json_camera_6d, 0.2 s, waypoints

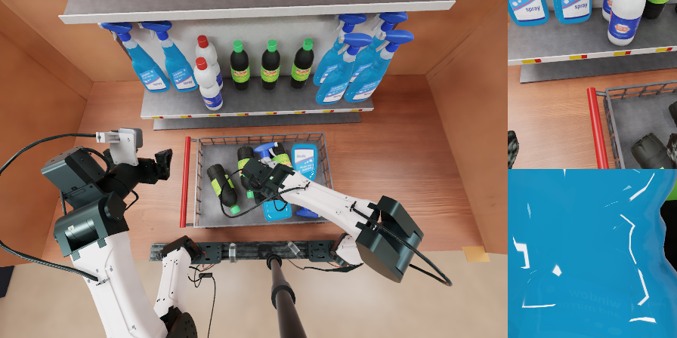R 69 81 726, 7 18 98, 98 -21 -3, 88. L -266 -46 523, 11 -59 80, 99 10 -7, 92. Camera 792, -1 -30 -95
{"right": {"position": [0.069, 0.081, 0.726], "rotation": [-0.199, -0.961, 0.192, 0.977, -0.209, -0.034], "gripper": 0.088}, "left": {"position": [-0.266, -0.046, 0.523], "rotation": [0.040, -0.804, -0.593, 0.993, 0.100, -0.068], "gripper": 0.092}}

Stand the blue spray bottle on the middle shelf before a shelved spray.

{"right": {"position": [0.070, 0.049, 0.679], "rotation": [-0.179, -0.972, 0.151, 0.983, -0.182, -0.010], "gripper": 0.048}, "left": {"position": [-0.266, -0.045, 0.524], "rotation": [0.040, -0.807, -0.589, 0.993, 0.096, -0.064], "gripper": 0.093}}
